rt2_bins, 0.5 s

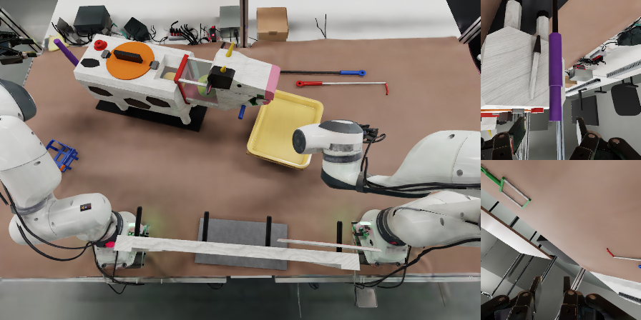R 314 -436 275, 33 -84 -42, 68 52 -51, 26. L 624 794 368, 38 -82 -42, 91 42 1, 59. Camera -85 10 1040, 35 2 -94, 0 -100 -2

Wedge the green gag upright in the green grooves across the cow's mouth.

0 125 87 122 148 117 84 179 128 128 128 128 128 128 77
